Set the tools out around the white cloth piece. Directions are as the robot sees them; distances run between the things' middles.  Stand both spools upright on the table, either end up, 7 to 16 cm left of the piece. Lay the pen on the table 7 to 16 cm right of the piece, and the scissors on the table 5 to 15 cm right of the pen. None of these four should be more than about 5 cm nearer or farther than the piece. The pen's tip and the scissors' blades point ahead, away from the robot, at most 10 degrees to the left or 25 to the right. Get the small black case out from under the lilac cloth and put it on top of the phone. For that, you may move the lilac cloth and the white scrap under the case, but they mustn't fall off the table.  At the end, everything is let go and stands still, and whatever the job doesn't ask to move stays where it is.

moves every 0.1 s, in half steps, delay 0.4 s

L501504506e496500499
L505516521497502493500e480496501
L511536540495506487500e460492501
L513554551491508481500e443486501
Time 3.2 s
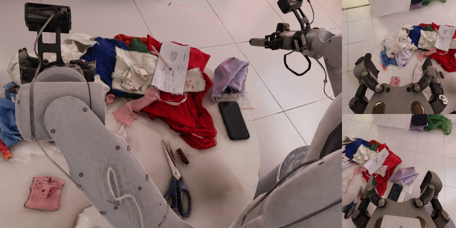C555 R606640419452561563580502559121e672633315 L474632353481559579597501523121e540628256

L510574551484506477500e430480502
L501596540477500477500e421474501
L486614517471494479500e415466499
L466628486462488481500e415458496
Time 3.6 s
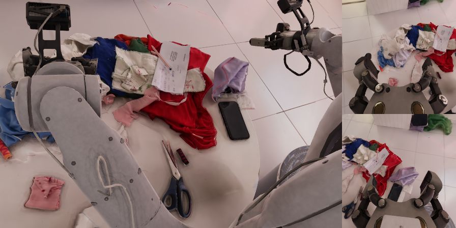C555 R606640419452561563580502559121e672633315 L476638359488562577598494521121e534626256

L438632452459480486500e415452496
L413624422457472492500e421448494
L397610396455468498500e431448493
L390586382459466503500e441450493
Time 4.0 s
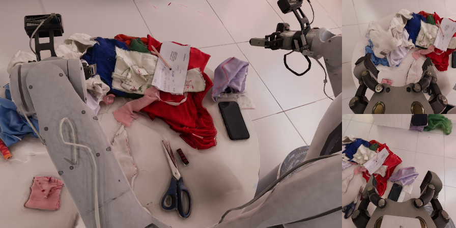C555 R606640419452561563580502559121e672633315 L473660363496577564594482528121e519620256

L396562383467468506500e452456491
L413540400474476506500e466466493
L447520436484486506500e481478496
L478506475493494503500e491492499
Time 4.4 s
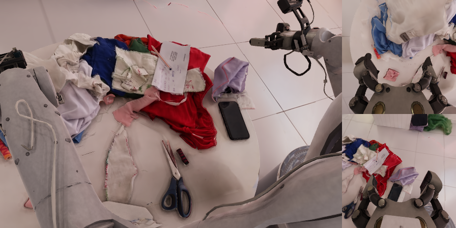C555 R606640419452561563580502559121e672633315 L454683345487592537585490553121e505611255

L496502495
hold
hold
hold
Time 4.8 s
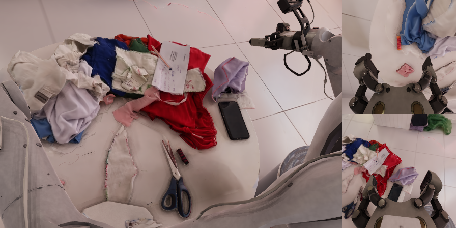C555 R606640419452561563580502559121e672633315 L442688331480595523578501563121e500606254

L503512500500500500485
L503522500500500500485
L503540500500500500460
L501552498500500500465
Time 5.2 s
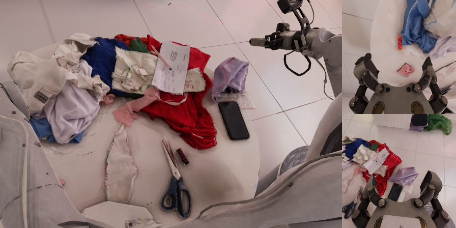C555 R606640419452561563580502559121e672633315 L441688331481595523578501563121e500606254

L504558498500500497460
L504558498500500497462
L502554501500500500460
L503552500500500500474
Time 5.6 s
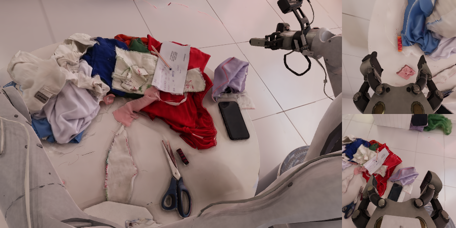C555 R606640419452561563580502559121e672633315 L442695331480595524578500563082e501608257

L500544500500500500487
L498536499498500499495
L500524500
L500516500
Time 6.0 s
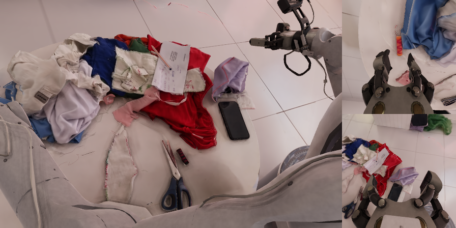C555 R606640419452561563580502559121e672633315 L442706331481595524578499562035e503609263

L500508500499500502475
L500504500499500502475
L499500502502500501484
L499500502502500501491
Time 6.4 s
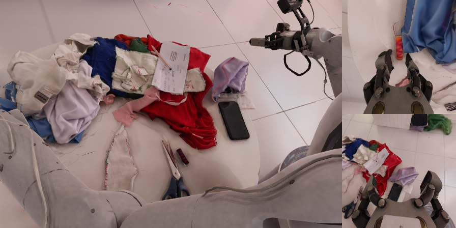C555 R606640419452561563580502559121e672633315 L442711331482595524578499562032e504610268

L500500500500500500491
L500500500500500500491
L504488488
L507476476
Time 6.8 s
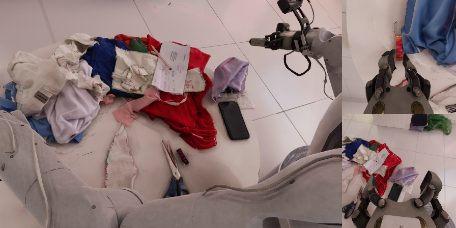C555 R606640419452561563580502559121e672633315 L442712331481595524578500562017e504610268

L512460472
L517450480
L511466491
L502488497
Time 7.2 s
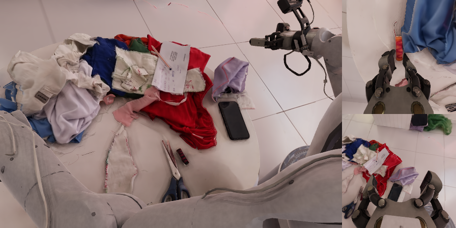C555 R606640419452561563580502559121e672633315 L443710329481595523578500562017e504610264

hold
hold
hold
L519496497500506500490
